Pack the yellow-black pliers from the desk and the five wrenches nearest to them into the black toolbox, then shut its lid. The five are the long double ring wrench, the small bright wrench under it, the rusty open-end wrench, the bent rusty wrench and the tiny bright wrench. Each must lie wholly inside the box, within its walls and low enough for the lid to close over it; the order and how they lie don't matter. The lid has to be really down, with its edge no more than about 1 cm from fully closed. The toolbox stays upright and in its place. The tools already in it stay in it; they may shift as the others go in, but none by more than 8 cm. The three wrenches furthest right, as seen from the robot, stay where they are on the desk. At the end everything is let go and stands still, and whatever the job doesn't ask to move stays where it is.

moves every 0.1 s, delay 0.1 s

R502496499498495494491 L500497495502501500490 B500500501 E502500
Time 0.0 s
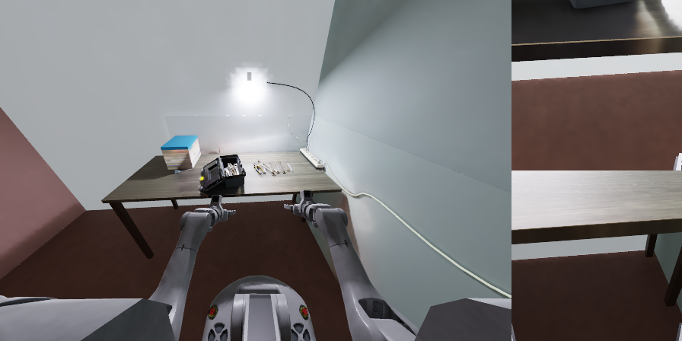C533 R563667410498563577600502501119e554609262 L454674405502567574600500497119e440610259 E500530

R504491499497490487491 L501493490505503501490
R508486501497488484486 L501492486506504501483
R510486501496487484491 L500493485505504501490
R511486501496487484486 L500493485505504501484
R512485502497487484491 L501492486506504501490
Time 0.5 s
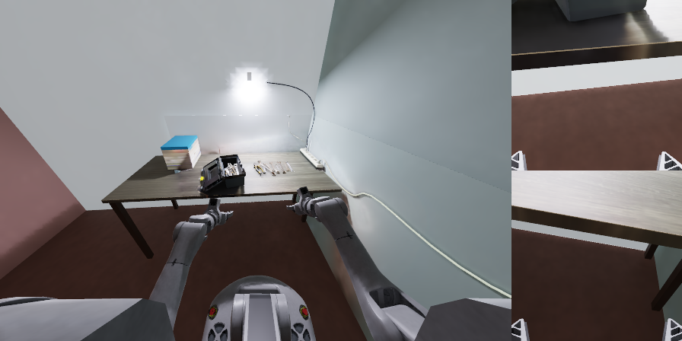C533 R563664408498569573596482520097e564609266 L454670400505561579600501492094e437611250 E500530

R512485501497487484486 L502493485506504501484
R512484501497487484491 L502493485505504500490
R513484502496487485486 L502493485505504500484
R513483503496487485491 L500492485506504501490
R514482504497487485487 L501492485506504501484
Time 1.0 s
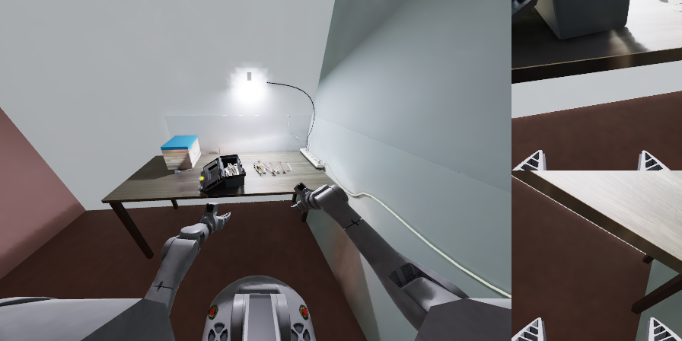C533 R566659407499575567581462544073e582604273 L455666393510553584599503486065e433611239 E500530

R513482504497486485492 L500492485506503501490
R514482504497486486486 L500492486505503501484
R515480505498486486491 L501493485505504500490
R512479505498485486486 L501492486506504500484
R510480505497485487491 L500492485506504501490
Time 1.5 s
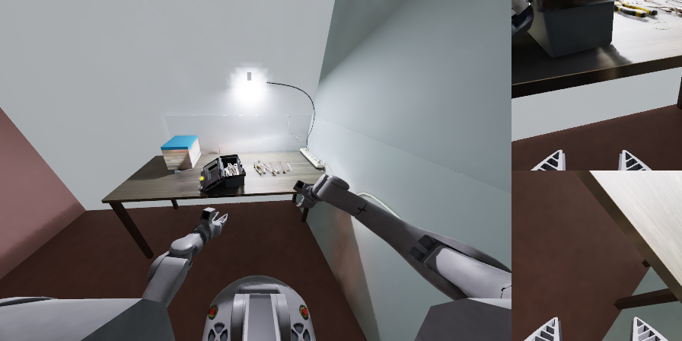C533 R569654406501580561556449566049e598593281 L456661387515544588598506480037e429609228 E500530

R511478507497485487486 L501492485505504501484
R510478506498484487491 L501492485505504501489
R510478506498484488486e516476509 L501491486506504501486
R509480505497484489491e513478508 L500492486506504501492
R507485503496484489491 L500494485505504500489
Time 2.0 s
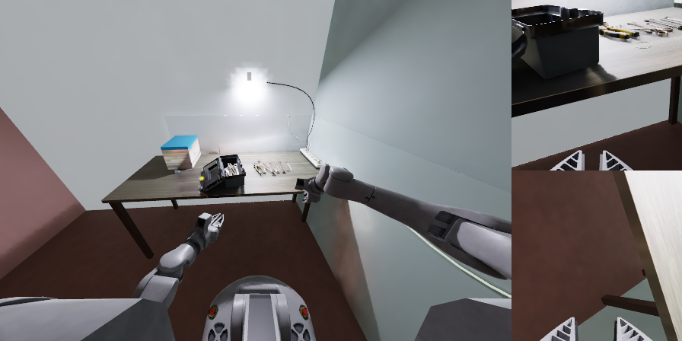C533 R572648406502583555523446581024e609580287 L456657381520535591596510475008e426605220 E500530

R509484503496484488500 L501494485505504500495
R509483504496484489500 L501494485505503501500
R509482504496483489500 L500494485504502501500
R509484503496483489500 L500494485
R509484502496483490500 L500493485
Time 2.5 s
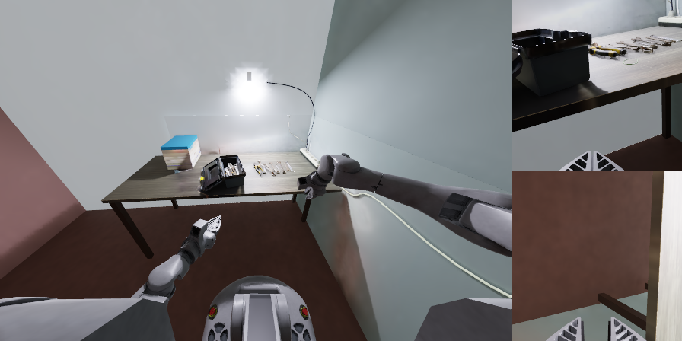C533 R575642405503588548488453587018e614570291 L456653374525528593595513471000e424602213 E500530

R509485502496483490500 L501491485
R509486502496483490500 L500491485
R508486501496482491500e506476508 L500492486
R508486501496482491500e505475509 L500493486
R509479505496483492500 L500494485
